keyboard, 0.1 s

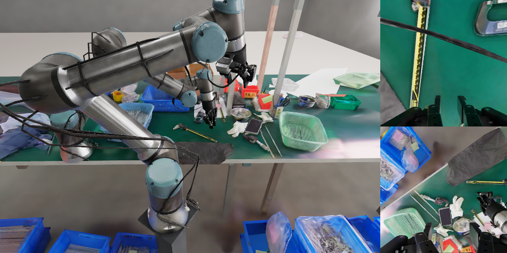R 178 292 730, 27 88 40, -82 -1 57, 59. L 127 652 985, 20 98 -7, 50 -4 87, 29. Camera 706, 0 56 83, 100 0 0

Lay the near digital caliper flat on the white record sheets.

L> a27 f5 w5 i1 e2 j3
